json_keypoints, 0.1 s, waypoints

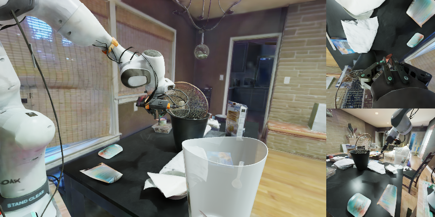R 533 -38 313, 39 31 -87, -54 84 6, 20. Camera -18 -613 530, 70 68 -21, 70 -71 2
{"arm": {"points": [486.8, -76.0, 416.7, 544.3, -55.0, 311.6, 522.6, -21.5, 314.0]}}

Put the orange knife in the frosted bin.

{"arm": {"points": [468.7, -133.9, 473.3, 522.5, -104.6, 369.7, 511.7, -87.4, 370.9]}}
